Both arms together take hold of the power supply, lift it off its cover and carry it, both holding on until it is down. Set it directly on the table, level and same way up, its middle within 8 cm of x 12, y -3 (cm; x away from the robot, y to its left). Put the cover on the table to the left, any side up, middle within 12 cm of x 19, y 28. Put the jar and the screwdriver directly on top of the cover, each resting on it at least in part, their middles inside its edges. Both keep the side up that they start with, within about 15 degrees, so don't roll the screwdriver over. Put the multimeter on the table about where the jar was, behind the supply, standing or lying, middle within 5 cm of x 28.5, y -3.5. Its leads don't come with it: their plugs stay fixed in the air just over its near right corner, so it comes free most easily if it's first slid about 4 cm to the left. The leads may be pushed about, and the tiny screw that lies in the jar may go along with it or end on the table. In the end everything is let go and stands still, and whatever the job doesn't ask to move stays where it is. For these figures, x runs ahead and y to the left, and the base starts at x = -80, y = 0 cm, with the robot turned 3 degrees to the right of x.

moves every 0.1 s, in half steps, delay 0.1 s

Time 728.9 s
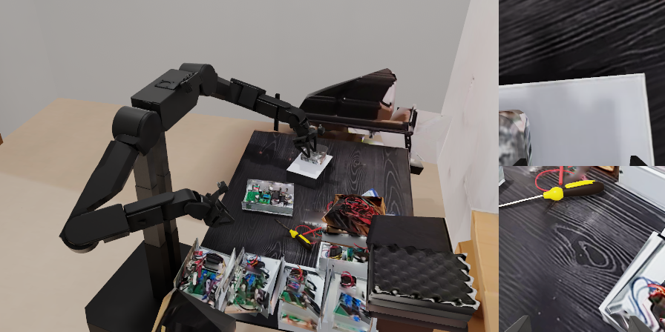C534 R481756549572562530538500408049e378724496 L564781680539588473444500417053e484725738

L477490414495514493500
L476488412495514493500
L475490409496514495500
L473492409494514496500
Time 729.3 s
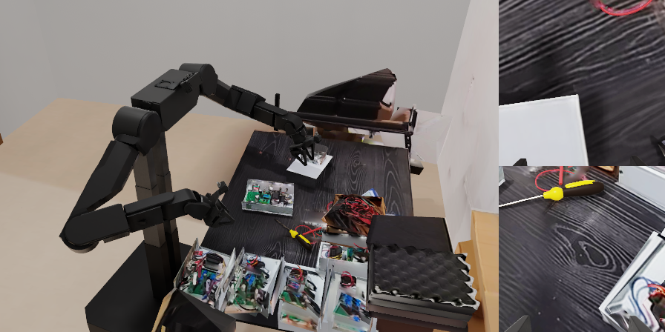C534 R481756549572562530538500408049e378724496 L560782666539587470440499420053e484732734

L475490409493512494500
L472490414495512493500
L471490410493514494500
L474488411494514496500
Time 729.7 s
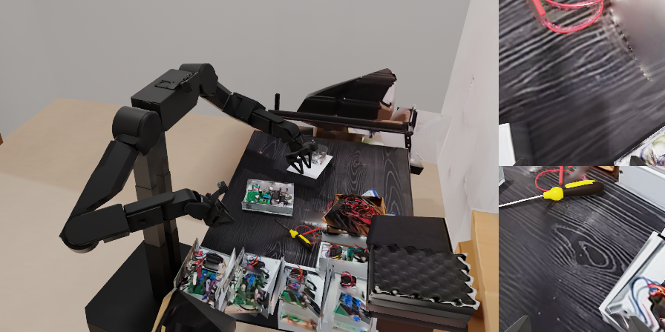C534 R481756549572562530538500408049e378724496 L555784652539585466435499424053e486738728

L475490415494512496500
L476488412495512493500
L471490415495514493500
L470488413493514494500
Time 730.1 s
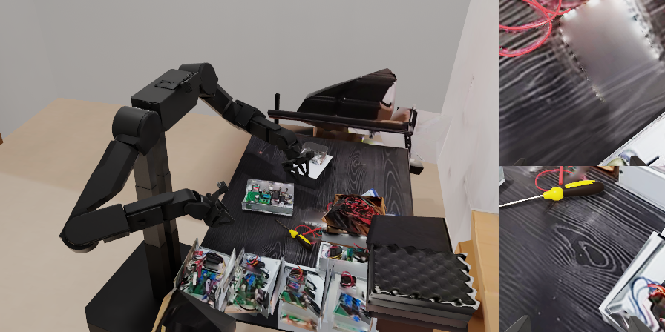C534 R481756549572562530538500408049e378724496 L550785637538584462430499428053e488745720

L474488418493512494500
L475488415494512496500
L473488416496512495500e508534447
L473488416495512493500e505532446
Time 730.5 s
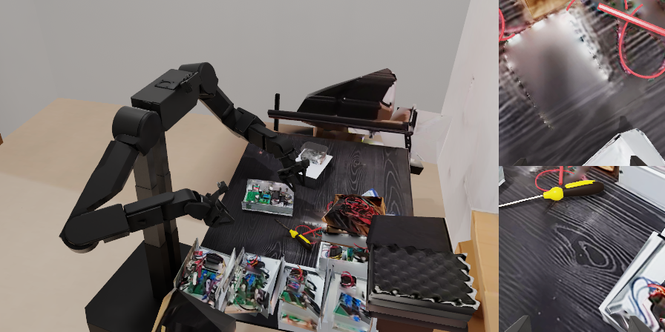C534 R481756549572562530538500408049e378724496 L546786625538583459427499432053e489750712

L471490417492512497500
L475490419494512496500
L482490427496510495500
L488492451497506497500
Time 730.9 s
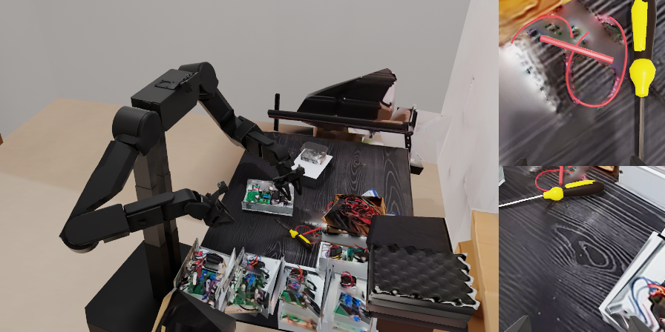C534 R481756549572562530538500408049e378724496 L540785608536580453422499438053e489756702

L491500463499504498500
L494502466500504496500
L491500458498506496500
L490496461499506498500
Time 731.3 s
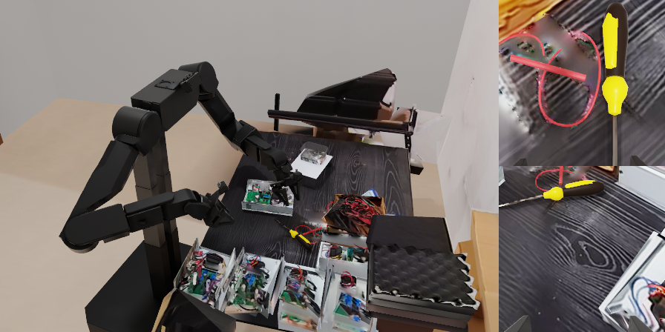C534 R481756549572562530538500408049e378724496 L538786603536580452421499439053e490758698

L499494481
L502494484
L501496482
L497496477499504498500
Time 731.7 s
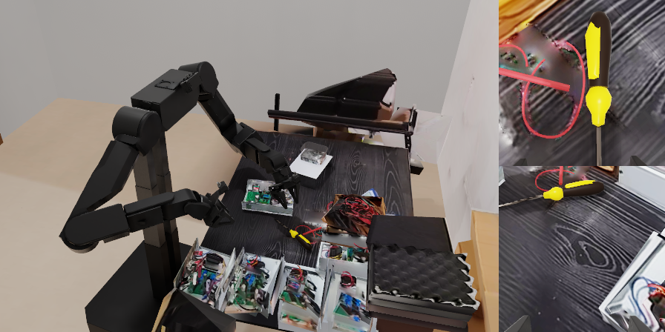C534 R481756549572562530538500408049e378724496 L537786599536580451420499440053e491759695

L497496477
L499496483
L500494480498502496500
L499494483
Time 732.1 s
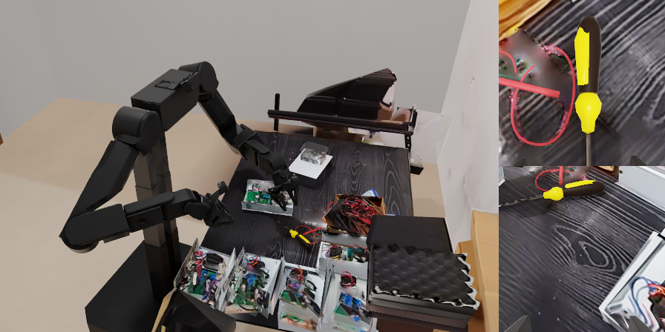C534 R481756549572562530538500408049e378724496 L536786596535580450419499441053e491760692

L502494490
L505494496
L505494496
L505494496
L505496496
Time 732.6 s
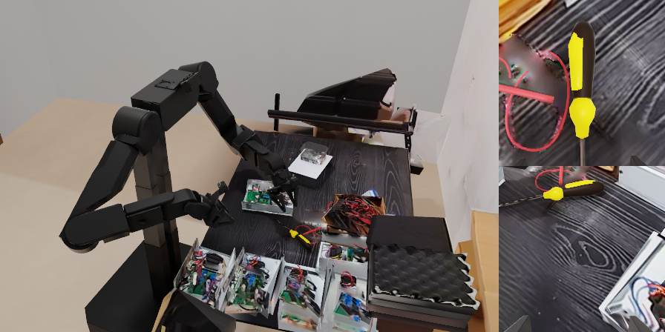C534 R481756549572562530538500408049e378724496 L535786595535579450419499442053e491760691

hold
hold
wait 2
L507516486
L515534474
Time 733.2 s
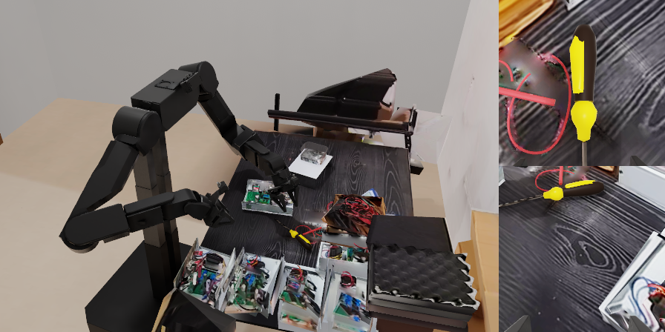C534 R481756549572562530538500408049e378724496 L536786594536578449419500442053e492760690

L520550465501502502500
L523556467
L525558468
L524560468503500503500
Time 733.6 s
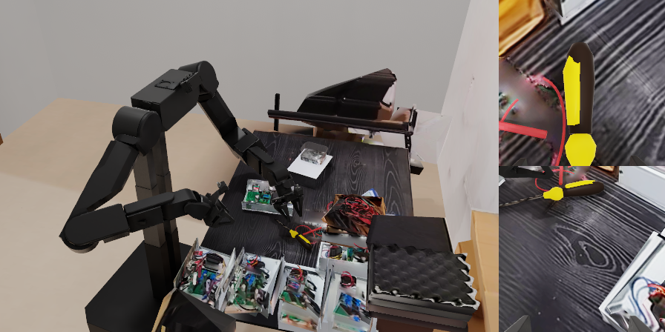C534 R481756549572562530538500408049e378724496 L540794587536578448418500443053e493760684

L523560467
L524560470
L522554475
L518548481
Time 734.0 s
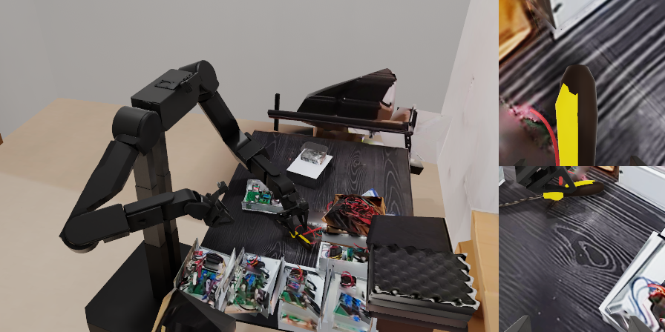C534 R481756549572562530538500408049e378724496 L545805579535578448417500444053e496760675

L513542486
L514538487
L506524493
L503510501
